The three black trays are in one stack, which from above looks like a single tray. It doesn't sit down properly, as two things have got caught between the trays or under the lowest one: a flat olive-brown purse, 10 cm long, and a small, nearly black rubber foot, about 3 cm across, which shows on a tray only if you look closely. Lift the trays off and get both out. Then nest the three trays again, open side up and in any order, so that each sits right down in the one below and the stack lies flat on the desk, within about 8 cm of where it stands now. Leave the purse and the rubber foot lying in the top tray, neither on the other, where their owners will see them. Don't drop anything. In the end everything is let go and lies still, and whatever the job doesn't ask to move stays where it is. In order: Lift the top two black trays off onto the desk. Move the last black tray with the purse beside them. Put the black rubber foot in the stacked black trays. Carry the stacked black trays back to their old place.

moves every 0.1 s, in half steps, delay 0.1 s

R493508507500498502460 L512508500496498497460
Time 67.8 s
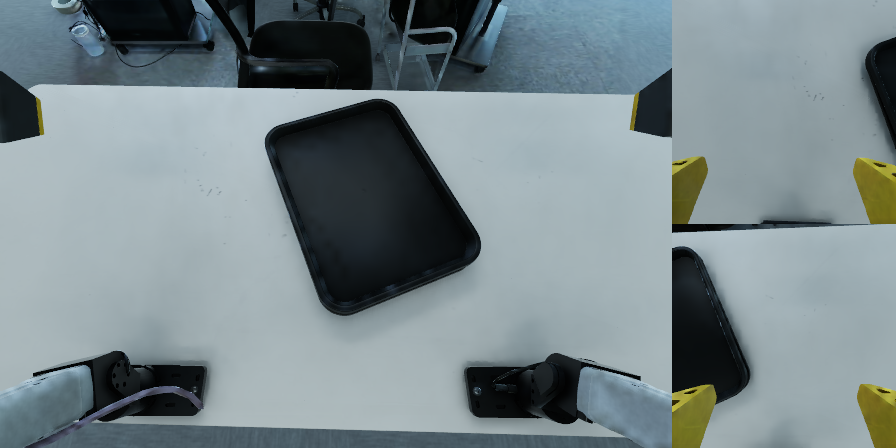C567 R587560304502587549600501495094 L408559304498588548600502501094

R485516513500496502460 L526514501495496497460
R474526525499492504471 L544526503491494494472
R465532534499490506489 L555534503487490493489
R459540539496488507495 L560540504485486493495
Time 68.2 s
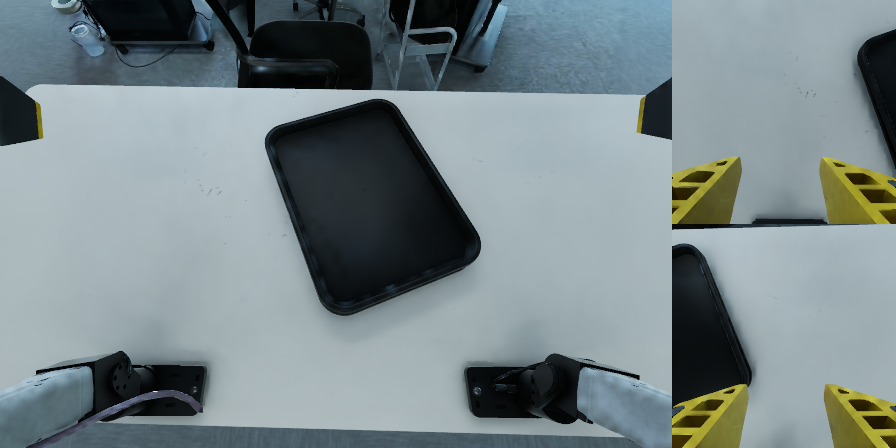C567 R585562306500588548600501497047 L414562304501589545600499500048

R455546540496486509500 L564544505484482491500
R453546541496486511500 L566548507482480490500
R449546541498484512500 L565546509484478491500
R448544543497484514500 L567546510484478491500
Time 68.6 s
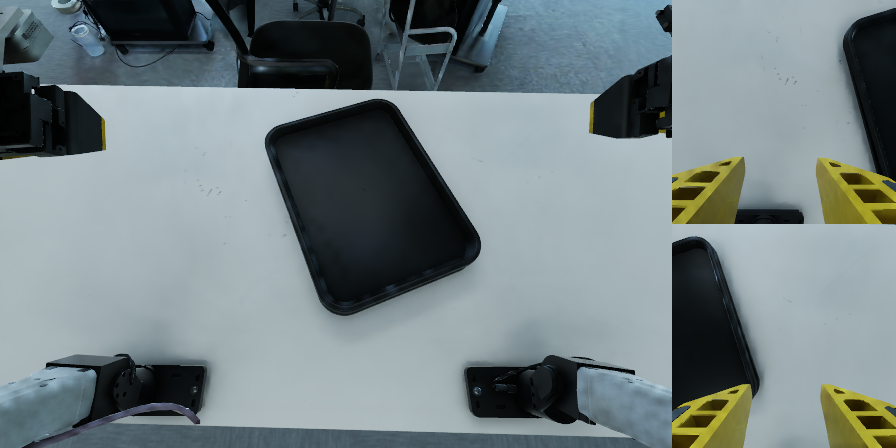C567 R579570313494588546600504504045 L426569304503593536600495504045

R447546540495484513500 L567544510484478491500
R447546540495484513500 L569544510484478491500
R445546540495484513500 L571546510486478491500
R445546540497484514500 L572546508484480491500
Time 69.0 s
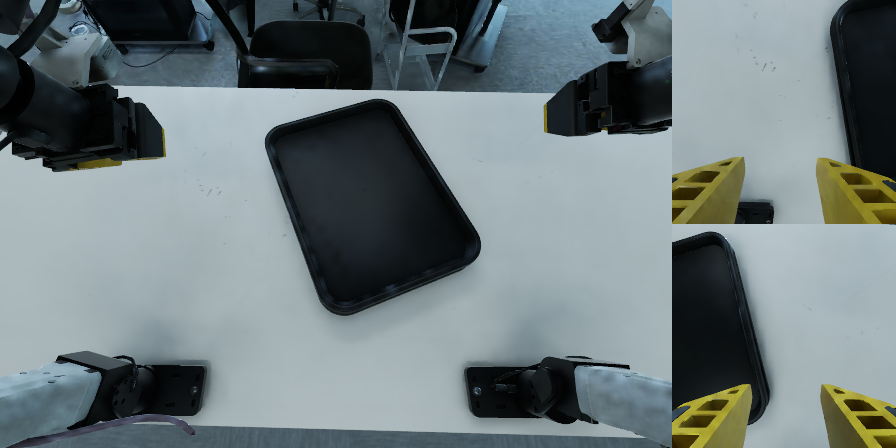C567 R572578320487589544599509512045 L438576305506596527599491511045

R445546540497484514500 L572546507484480491500
R445548538495484513500 L574546507484480491500
R445546538496484511500 L578546506482482488500
R445548538496484511500 L579548504482482488500
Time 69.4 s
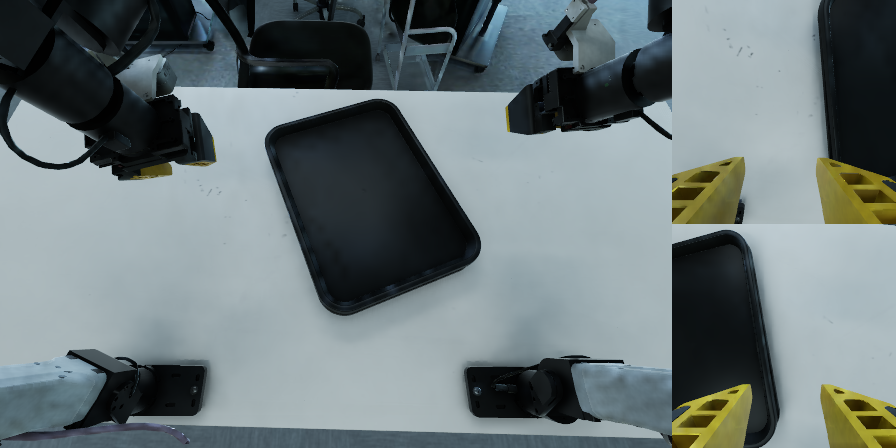C567 R565585327479589541597513520045 L450583306507598519598489519045

R446546536496484511500 L579544504482482486500
R458532524496488511500 L557528501488486489500
R463528521496488509500 L551522502490488490500
R465520521500488510500 L548518506492490490500
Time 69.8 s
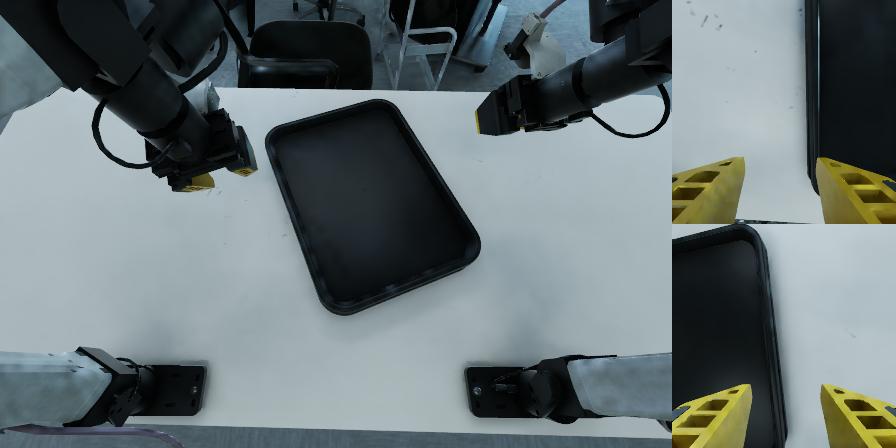C567 R559593332474589537595518525045 L460590306510599510596487526045

R465520523500488508500 L550520506491492492500
R467516522500488508500 L545516507493492493500
R470512518501490506500 L543506511496494491500
R472504519503490507500 L538500512500494492500
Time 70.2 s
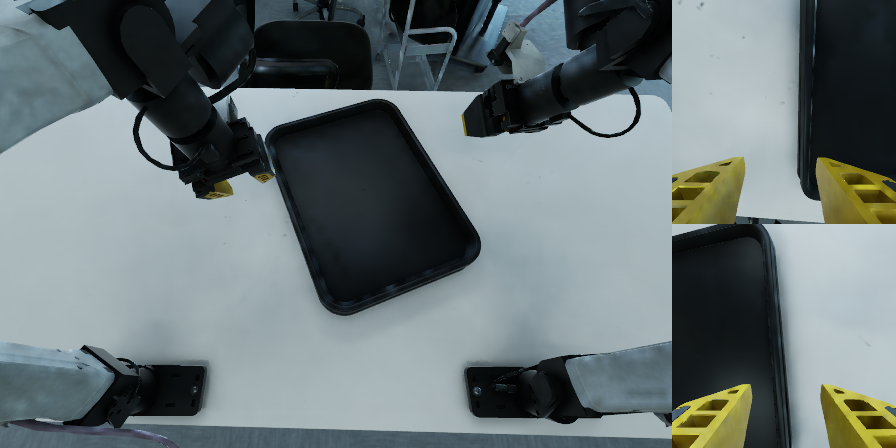C567 R555597335470589534594521527045 L465595306511599505594488531045

R474500519505490507500 L534498511500496492500
R478498520505490505500 L533500509500496492500
R478498520505490505500 L533500511500496492500
R475496521505490505500 L533500511499498494500
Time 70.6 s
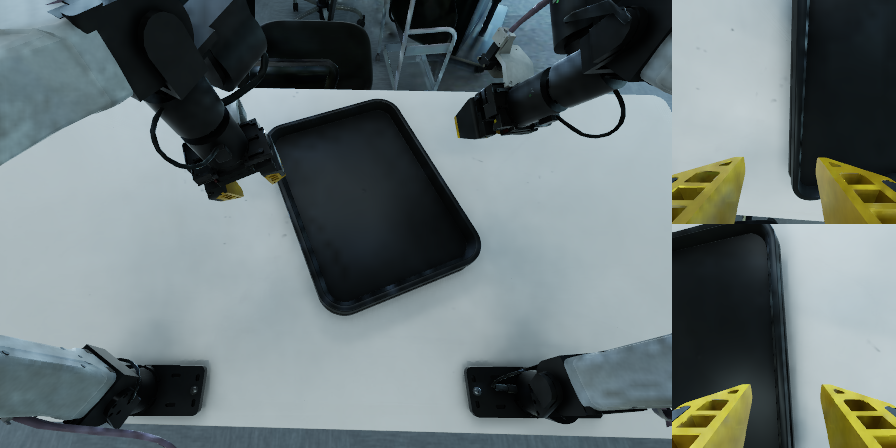C567 R554600336469589533593522529045 L468596306513599503593487533045

R477492522507492506500 L529498510499498494500
R480486520507492506500 L522494511501498494500
R484482517509494504500 L518492510503500495500
R484480517507494504500 L518490510503500495500
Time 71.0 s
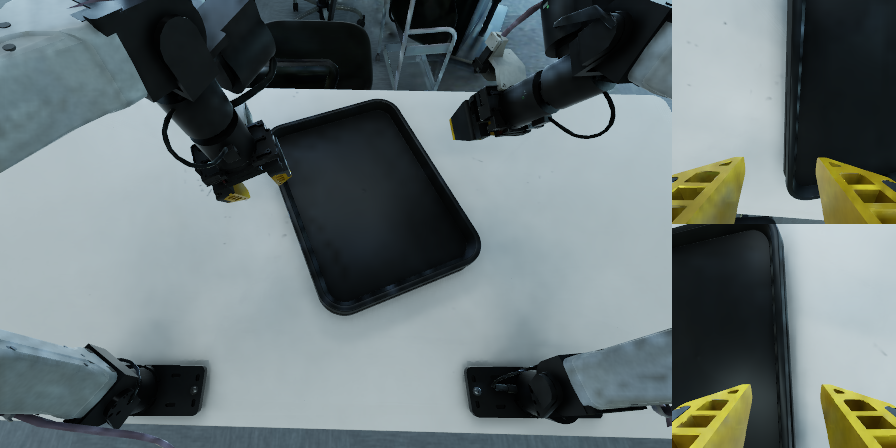C567 R553601336468589531593523530045 L470597306514599502593486535045

R485482515507494504500 L518492510503500495500
R485482515507494504500 L516492509503500495500
R488486510505494503500 L513494507
R492490509504496503500 L507496504
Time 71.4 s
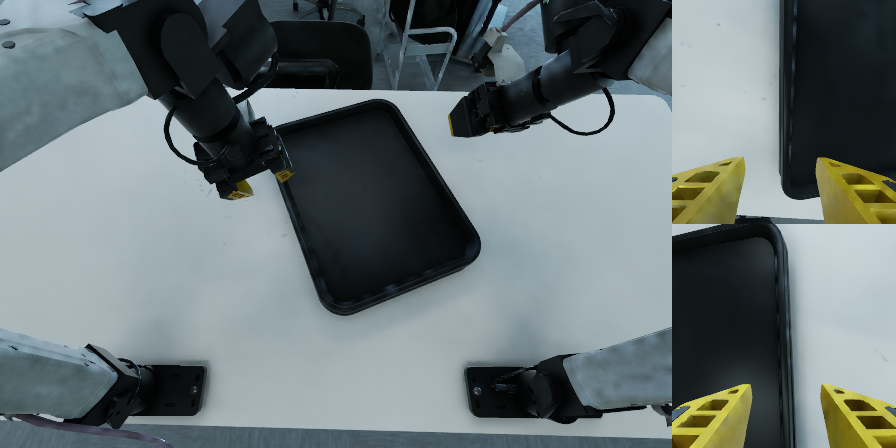C567 R551600337466588533592524531045 L471596307516599503592484535045

R497496505 L504498503
hold
hold
hold
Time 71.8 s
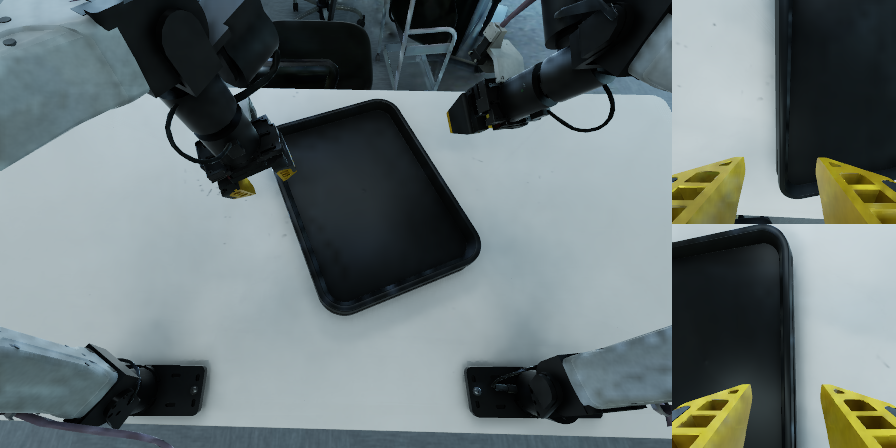C567 R550599338465588533591524533045 L472596307516599503592484535045

hold
R498514500 L502514500
R494528499 L506528501
R490554490 L507554495
R486582477492502498500 L503578486493500505500
R486598471490502498500 L502594482493500507500
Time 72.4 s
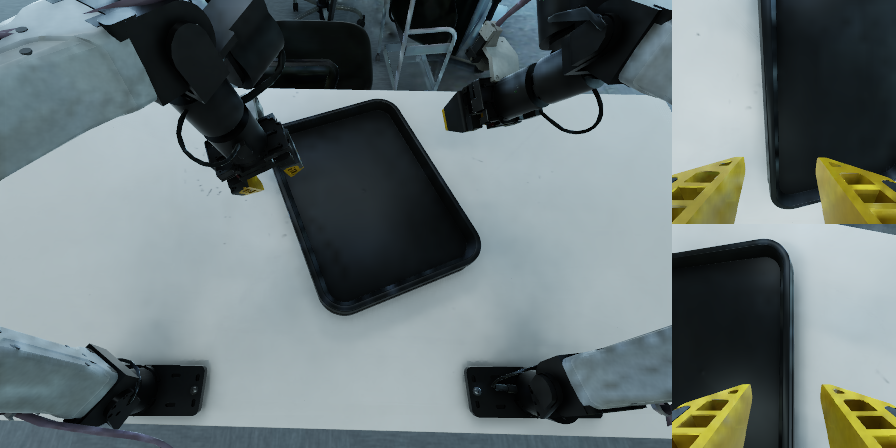C567 R549601341464585538591523536045 L475599310519598507592479534045

R488600469488504498500 L500596482493500507500
R496578471488506498500 L494572480490498508500
R500572471486506497500 L492564480490498508500
R501566476491506496500 L495558487495498505500
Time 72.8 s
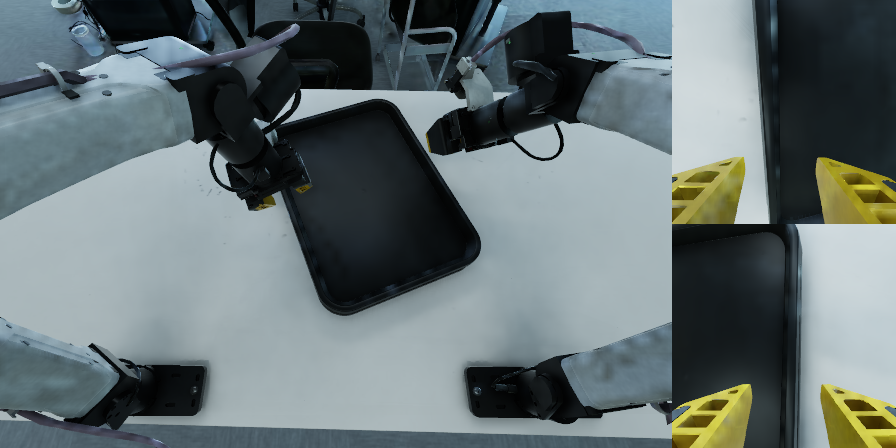C567 R545612339463585537590523537045 L477611310519598506592480534045

R501568476489506496500 L495560485495500505500
R504558472487506495500 L489550482493500507500
R505552475489506496500 L489544482493500507500
R504546478491506496500 L491540484493500507500
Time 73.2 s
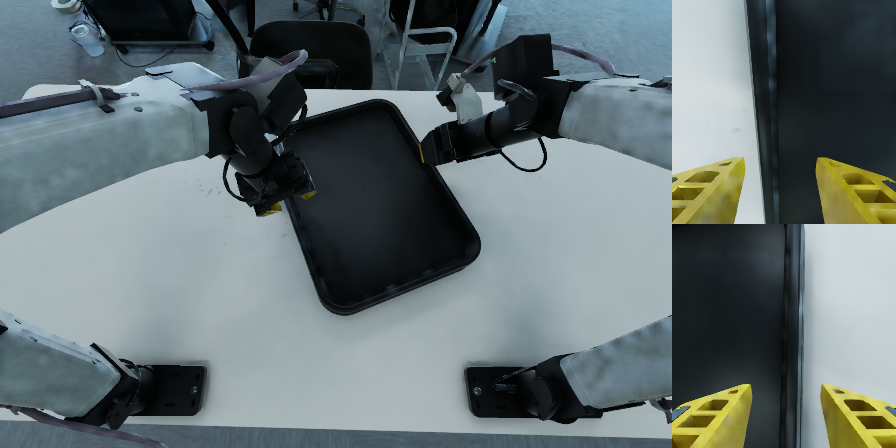C567 R544618339463585537590524537045 L478617310519598507592480534045

R505548476491506496500 L491540482493500507500
R505546475489506496500 L489540482493500507500
R507544475489506496500 L489536482493500505500
R507542477491506496500 L489536483495500505500
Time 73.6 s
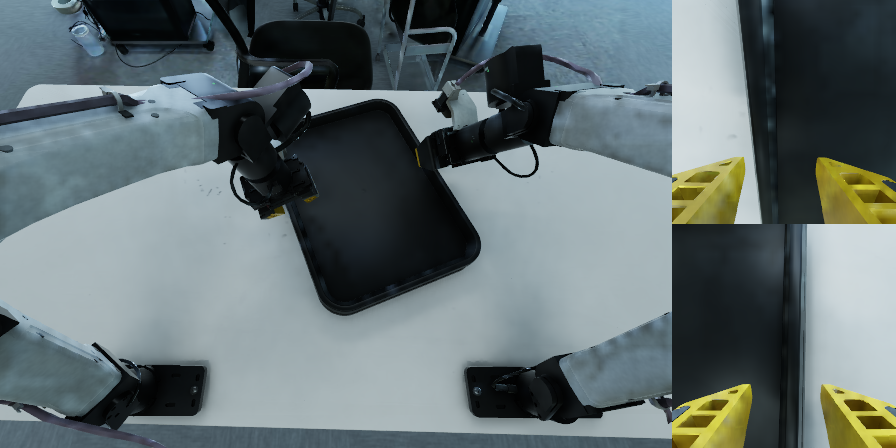C567 R543622339463585537590524537045 L479620310519598506592480534045

R507544477491506496500 L487536483494500507500
R507542475491506496500 L488534481493500507500
R507536477491506496500 L486528481493498507500
R509530477491506496500 L486524481493498505500
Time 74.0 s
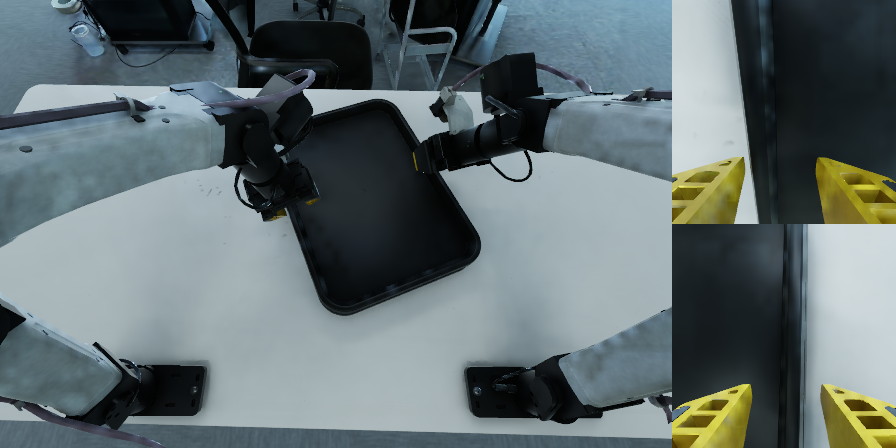C567 R543624338463585537590524537045 L479622310519598506592480534045

R511526478491506496500 L485520483495500505500
R511526478491506496500 L487520483495500505500
R511526478491506496500 L487518483495500505500
R509520484493504496500 L487518483495500505500
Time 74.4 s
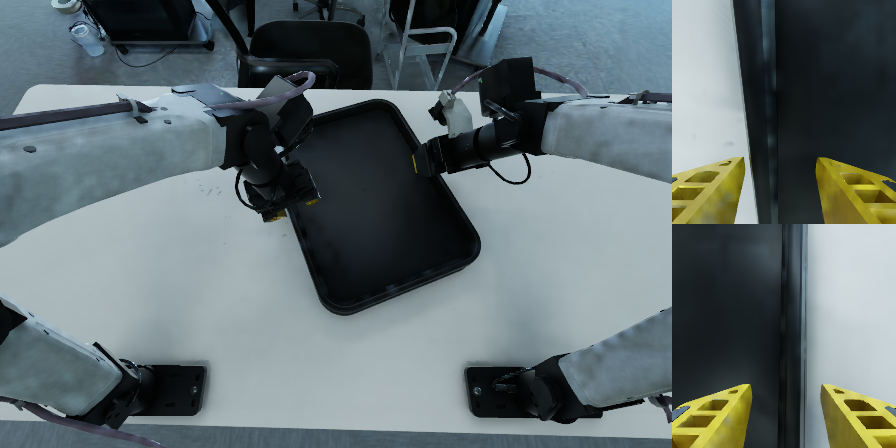C567 R543626337463586536590524536045 L479623310519598506592480534045

R506510491 L489514485495500505500
R503506495 L493506493
R501504496 L496504497
L496504497
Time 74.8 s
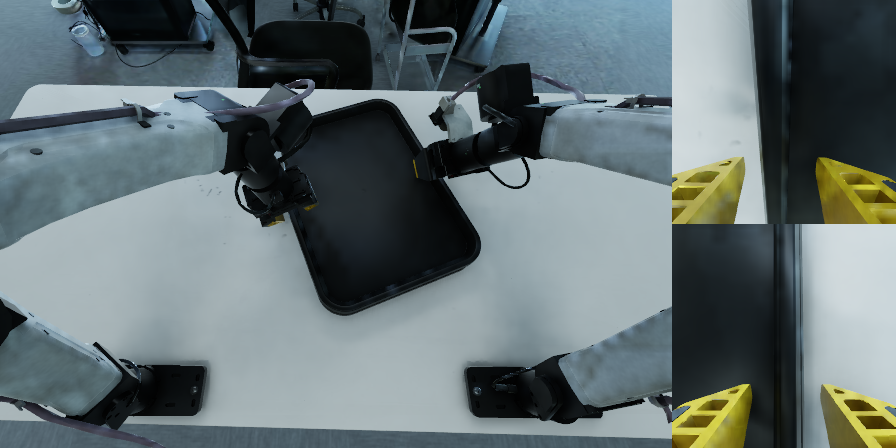C567 R544627336465587535591523534045 L478625308518598504592482535045

L496504497
L496502497
L496502497
hold
hold
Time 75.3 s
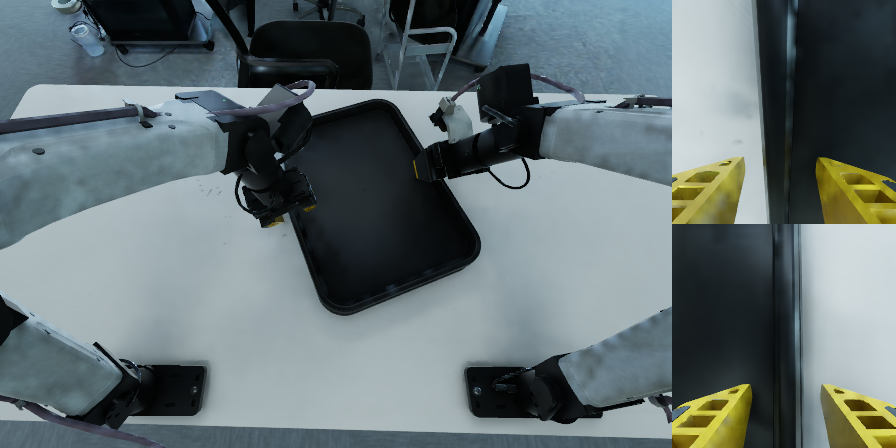C567 R544628336465587534591523534045 L478625308517598503592483535045

hold
hold
R500498500500500500460 L500500502502500500460
R500498500500500500460 L500500500502500500460
R500498502500500500479 L500498500500500500480
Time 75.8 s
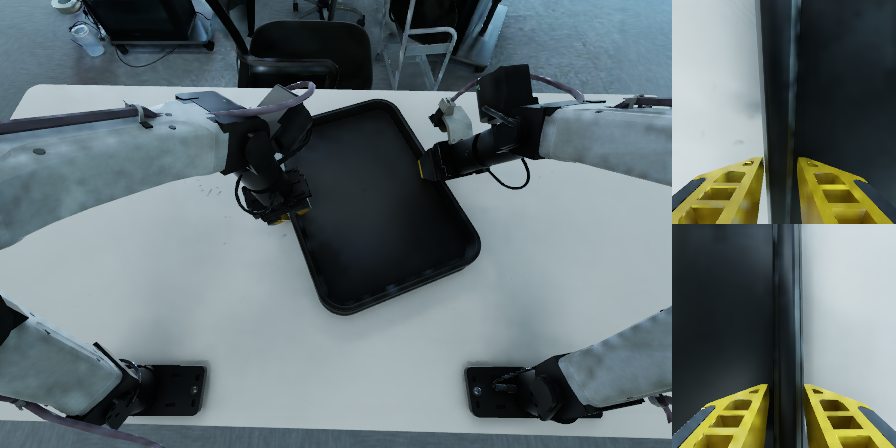C567 R544628335465587534591523534021 L478625308517599503592483535021

R498498502500500502484 L502498500500500498485
R498498502502500502484 L502498502500500498485
R498498502502500502484 L502498500500500498485
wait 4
R498484500502500500490 L502488500502500498490
R498472500504500499490 L502478500505500497490
R498452502507500497490 L502464502507500495490
R500434502509500498490 L502452500509500494490
R499434506511500498490 L502452502509500496490
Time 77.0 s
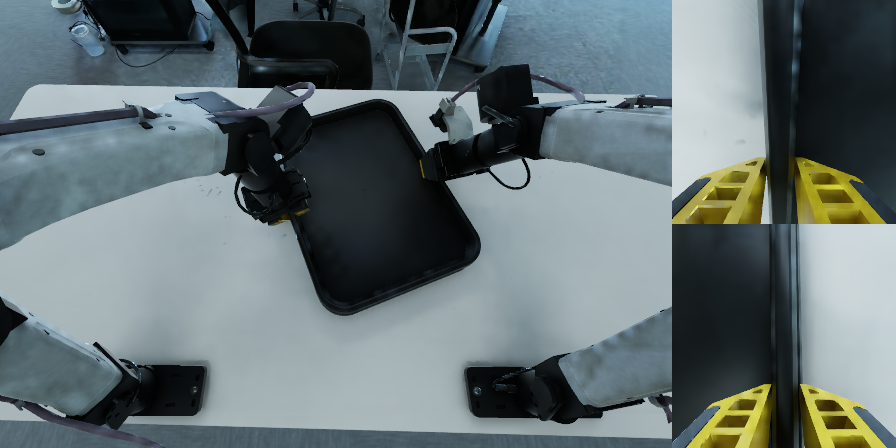C567 R544628335466588533592523533017 L477625307516599503592484535017

R499436516515500497490 L504456511511500494490
R498442522517498497490 L503460517513498495490
R498442522517498497490 L503462517513498497490
R498442522517498497490 L503462517513498497490
R498442522517498497490 L502462519513498497490
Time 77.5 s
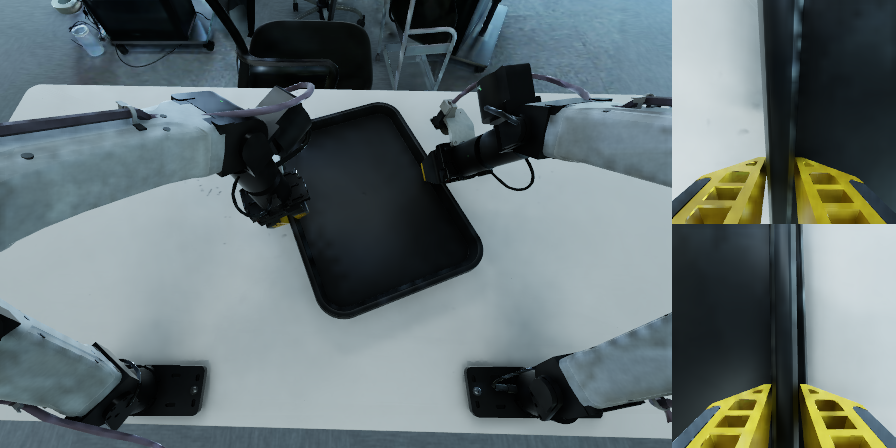C567 R544627333466589531592524532017 L477624306516599501593484534017

R498448522516498499490 L503466517511498496490
R498464518512498500490 L503476515509498498490
R500480512508500500490 L506488511
R500490508 L507494507
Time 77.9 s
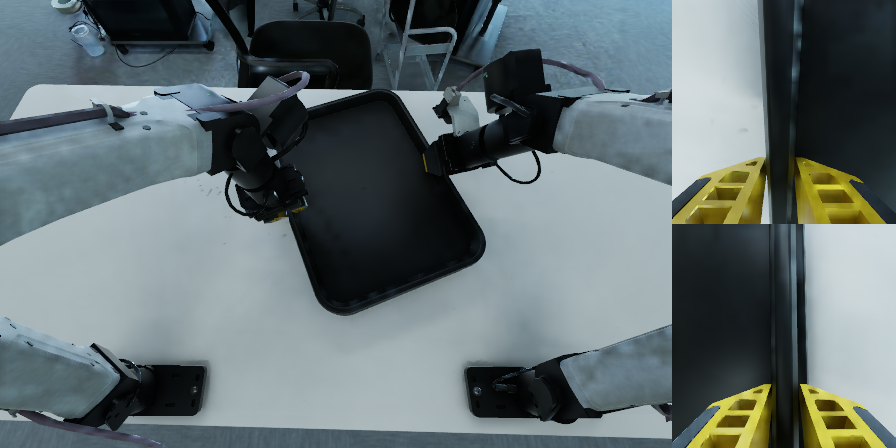C567 R544621335467587536592521533017 L477620307517598507592482534017

R503492507 L505496505
R501494506 L505496505
R501496504 L505498503
R501498504 L505498503
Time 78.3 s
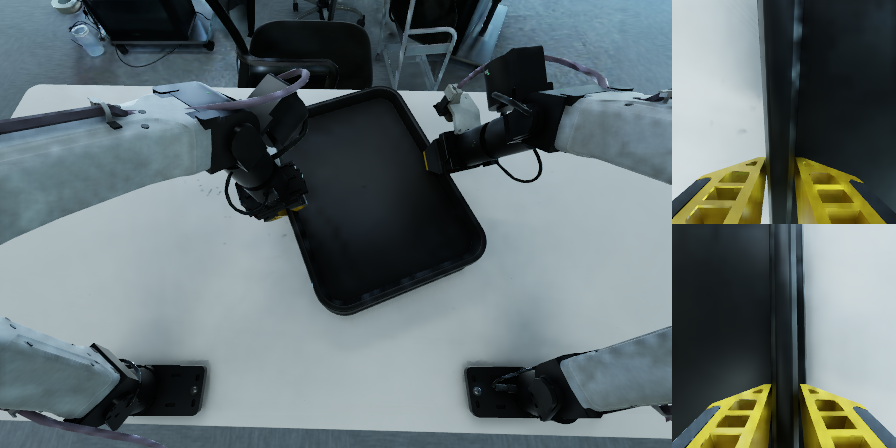C567 R544620335467587537592521534017 L477620308517598507592481534017

L504500501
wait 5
R486502497 L488502498
R470502496 L474502497
R449502492 L453502490
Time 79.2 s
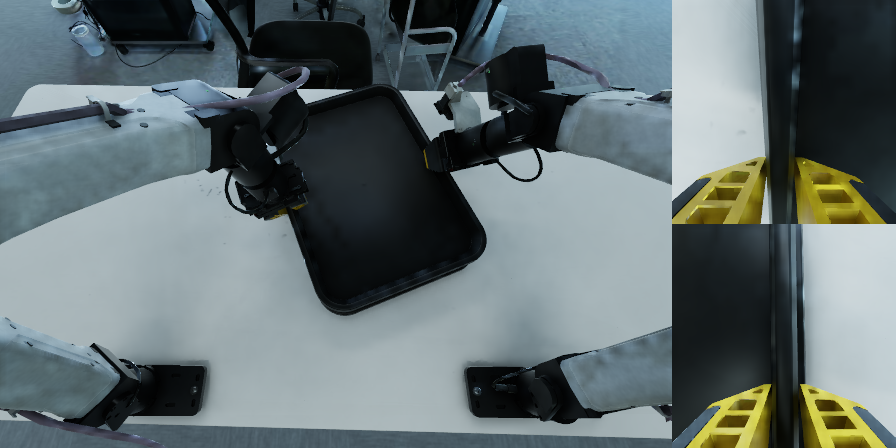C567 R544620336467587538592520534017 L477619308517598508592481534017

R427504487 L432502484
R412504482 L417504479
R406506483 L412504480
R404510482 L409506477
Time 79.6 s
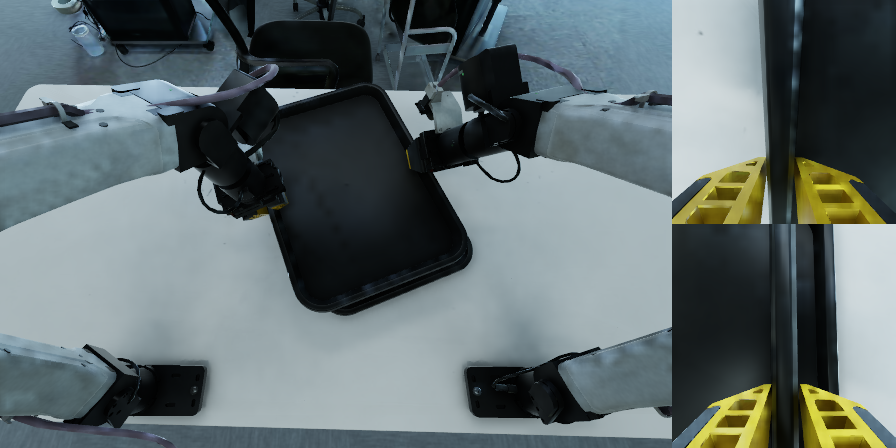C567 R534618335468586539592519534017 L467619308517598508592481533017

R402514482493498503490 L409508477
R400522480491498502490 L407512475
R400528478489498502490 L406516473494502501490
R399530473487498502490 L406516469494502501490
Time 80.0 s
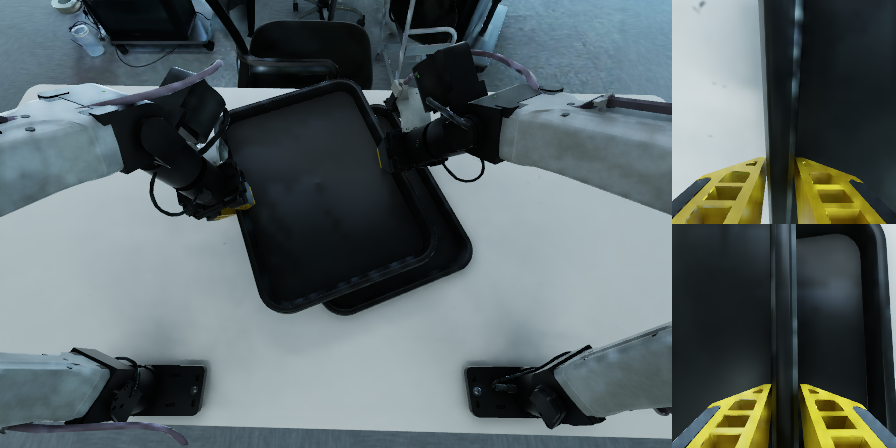C567 R522616335468585542592518534017 L455617308518598510592479533017

R399528473487498502490 L406516469493502503490
R401528474487498502490 L408514469
R402528472487498502490 L409516467
R404530470487498502490 L409518467
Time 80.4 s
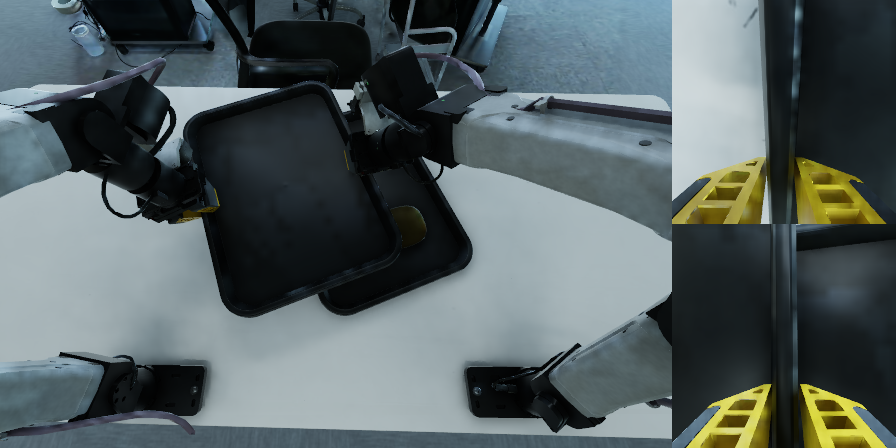C567 R508616333467585542592519534017 L440617306518598509592480533017

R402530468487498502490 L409518465494502501490
R404530468488500500490 L409518465494502501490
R404532468488500500490 L409518465495502503490
R406532469488500500490 L411516466495502503490
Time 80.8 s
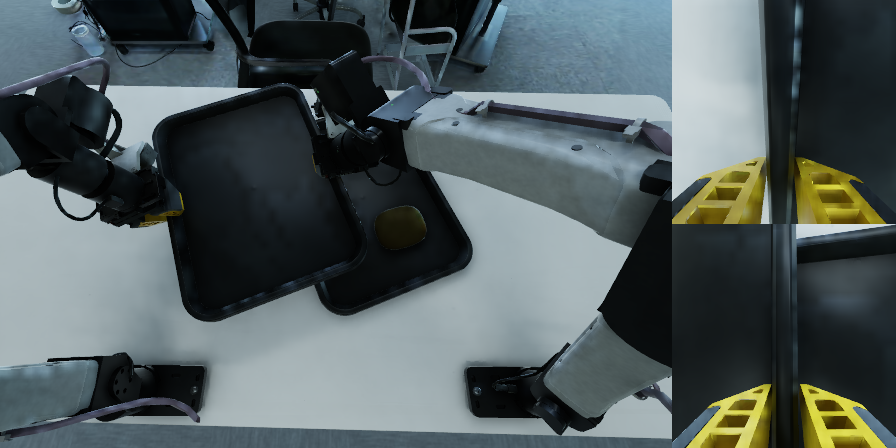C567 R491616332467585542592519535017 L424617304519598509592479533017

R407534467488500500490 L411516466495502503490
R407532467486500499490 L411516466495504503490
R408532469488500500490 L412516470495504503490
R410534470488502500490 L411516474495506503490
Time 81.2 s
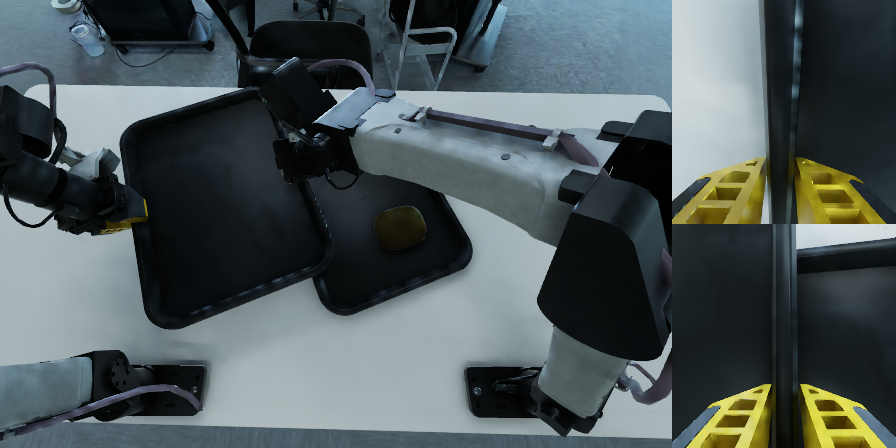C567 R476616329466585541591519536017 L410617301519598509591479535017

R410534471488502500490 L412516480495508503490
R410538471488504500490 L412520480495508503490
R414542472490504500490 L414522482495508503490
R440540475490504498490 L442520484495508503490
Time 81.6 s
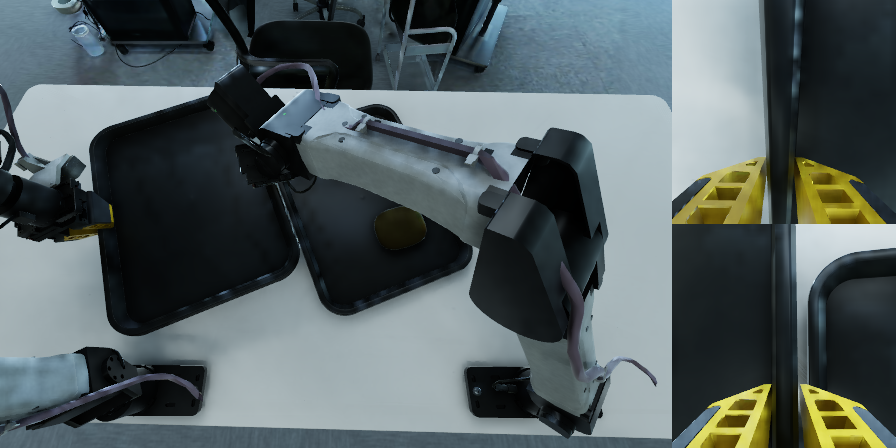C567 R462617328466585540591519536017 L395618299519598509591479535017

R458546477490502498490 L458526485495506503490
R466552479490502498490 L468534485496506501490
R471564480492502498490 L474546487496506501490
R479570481492502498490 L482552486494506501490
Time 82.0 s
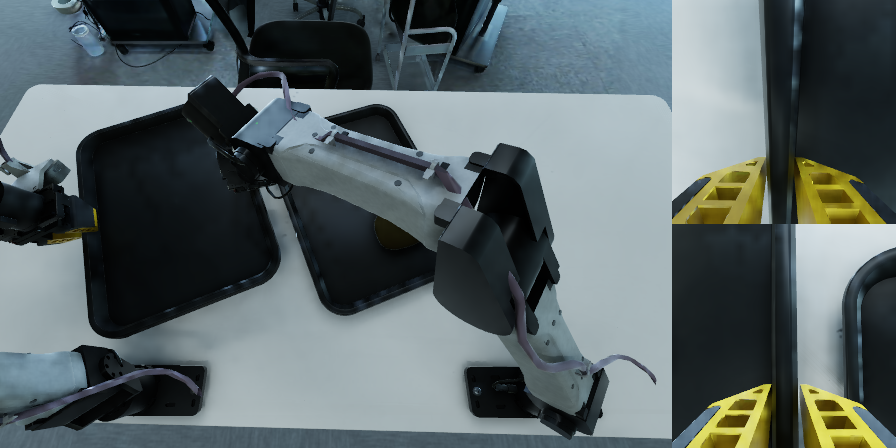C567 R455619327466585540592520535017 L388621299518598509592480535017

R488570481491500496490 L493550484494504501490
R495570476489500494490 L500552478490504498490
R497572473489498494490 L504552472488502498490
R497572473489498496490 L504552470488502498490
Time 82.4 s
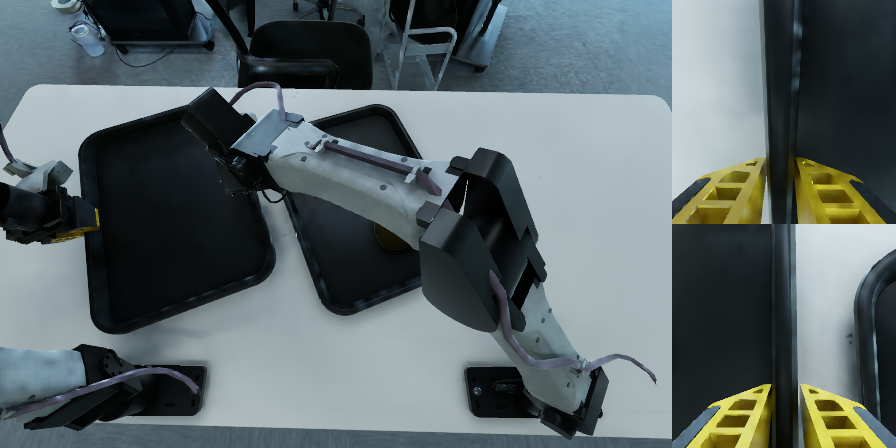C567 R454623328466584542592521534017 L386624301518598511592480533017

R498572471487498495490 L505550466488502498490
R500570471487498493490 L507550467488502498490
R500570471487498493490 L507550467488502498490
R500568471487498493490 L507544467488502498490
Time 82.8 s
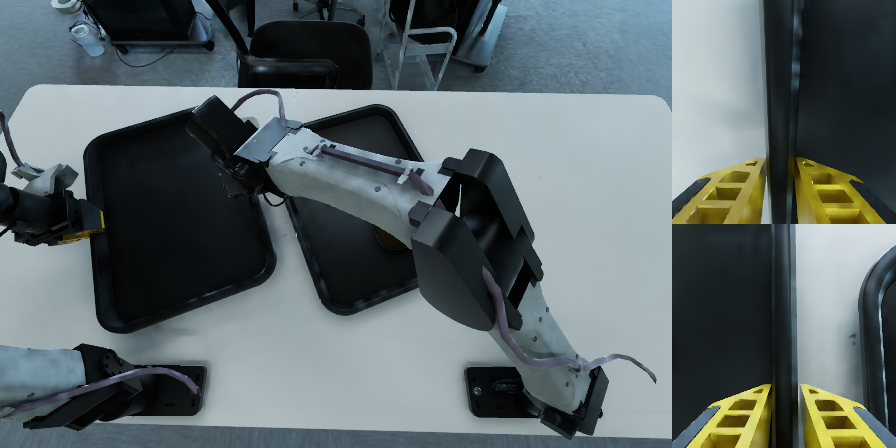C567 R454626328466584542592521534017 L386627301518598512592479533017

R500562469487498495490 L507538467486502497490
R500558471489498496490 L507534467486502499490
R500556469489498496490 L507532467488502500490
R500552471489498494490 L507532467488502498490
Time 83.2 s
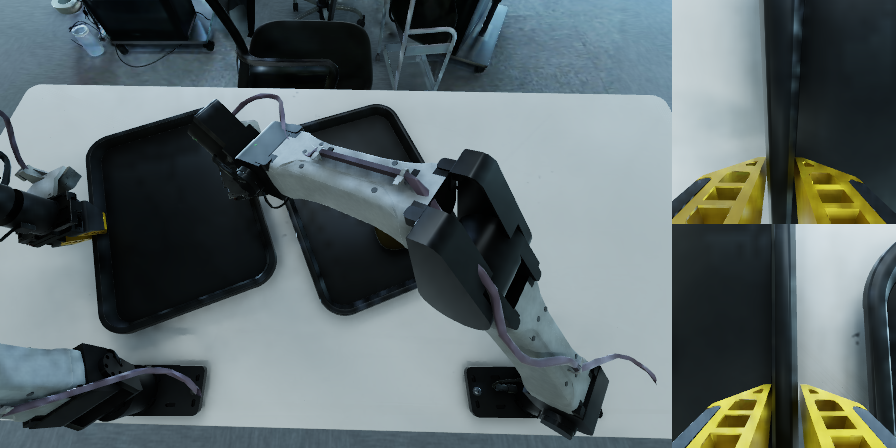C567 R453627328465584542592521534017 L386629301517598512592480533017

R502552470487498493490 L509530465488502498490
R502548472489498494490 L508526469488502498490
R500542478491498494490 L507518477490502498490
R501532484495500495490 L505510487494504499490
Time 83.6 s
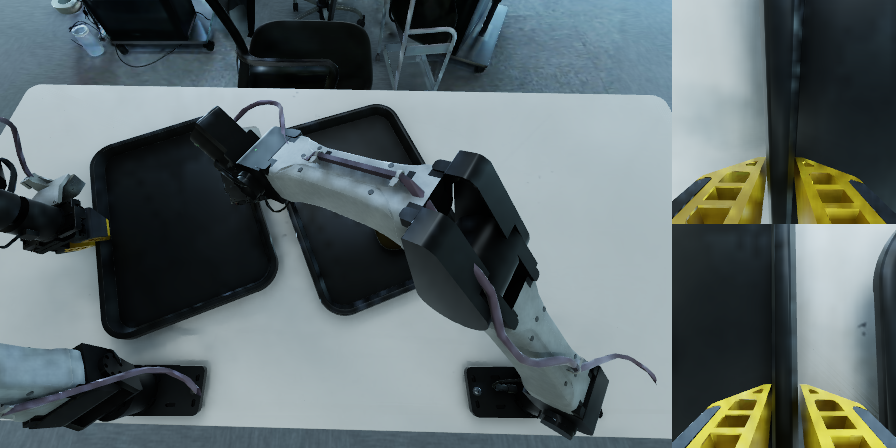C567 R453631326466586538592522534017 L386632298518598508592480534017

R500520490 L503502495
R501514494 L504500499
R503512496 L504500499
R502510498
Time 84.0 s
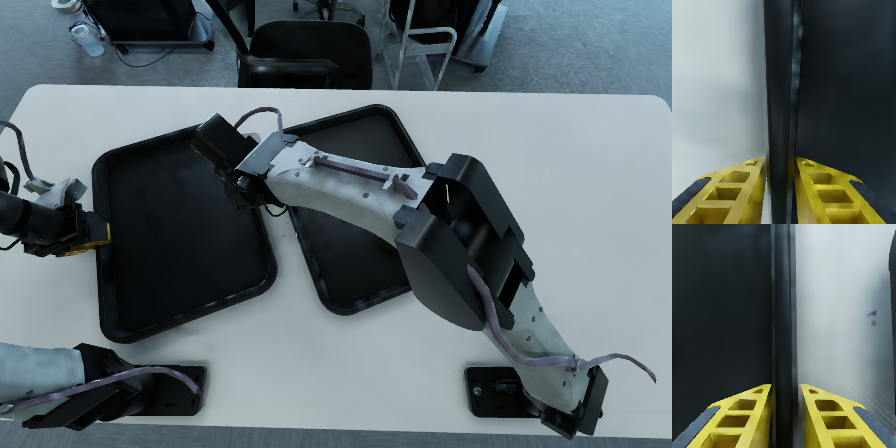C567 R453632324466586537592522533017 L386633297517598507592481534017

R502510498
R502510498
R502510498
R502508498
R502508498
R504506501
R504506501 L504500501
R504506501 L504500501
R504506501 L504500501
R504506501 L504500501
R504506501 L504498501
R502504500 L504498501
R502504500
R502504500 L504498503
R502504500
R502504500
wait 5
R502502500500498500528 L502498502502500498529
R502502500500498500528 L502498502502500498529
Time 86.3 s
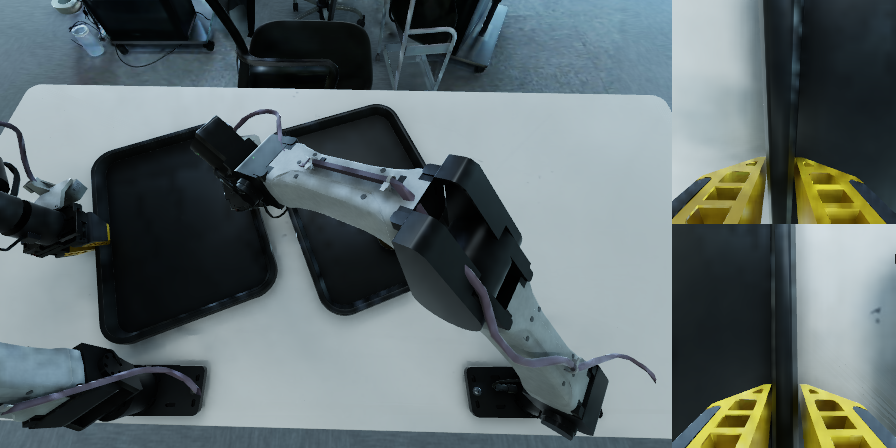C567 R453634324467587537592521534020 L386633297518598506592481534020

R502498500498502502521 L500498502502498500520
R506490509497508505500 L490502498499496506500
R509488516497512505500 L488502498496496507500
R507490514497510505500 L489502494494496507500
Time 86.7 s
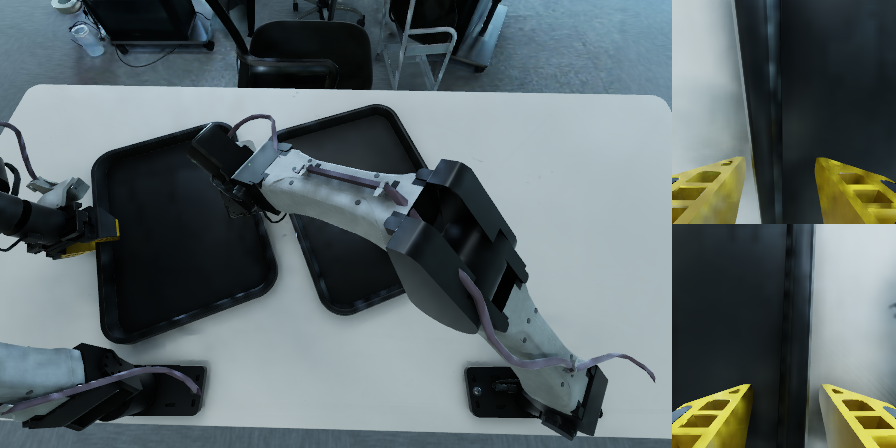C567 R452635322467587536590518539043 L388632298521597508592477532044

R508476510497510505500 L487488493494496507500
R510464510497508505500 L485474493497496505500
R512442513499506506500 L480450498501498506500
R513420515501504506500 L470426508505498507500
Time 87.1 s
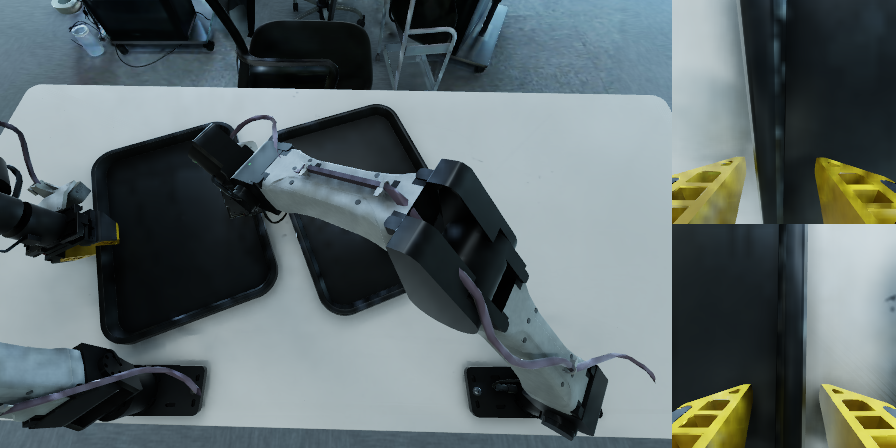C567 R453635322468588535591519536043 L388632295522598504592478534044

R512396519503502507500 L464414515508500510500
R507374524506502511500 L465416513510500510500
R510366529511502515500 L476432509510500510500
R516366530513502517500 L487444512508500512500
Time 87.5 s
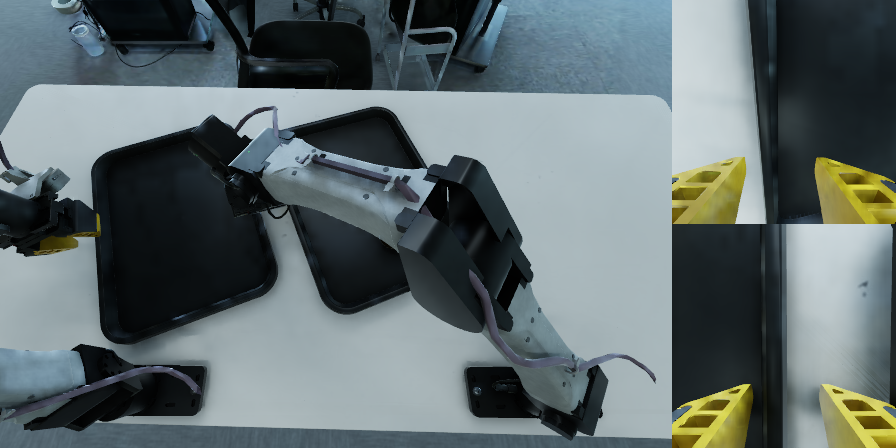C567 R457631321473591532593516534044 L387621295521598504592479533044

R536378526514500513500 L513448515508498512500
R554396517513500507500 L533448519507498514500
R567418512512498502500 L554450523509496516500
R571432510512498502500 L563460521507494516500
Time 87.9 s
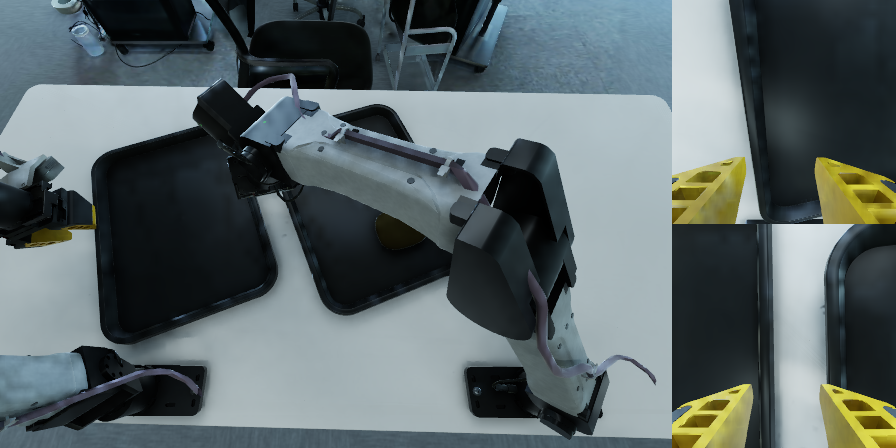C567 R463619323471589535593517533044 L391614297517598506593482531044

R573438511514498501500 L568472516503490513500
R575440511514498501500 L572484508500488510500
R575440511514498501500 L570490508500486512500
R577442512515498499500 L569490510502486513500
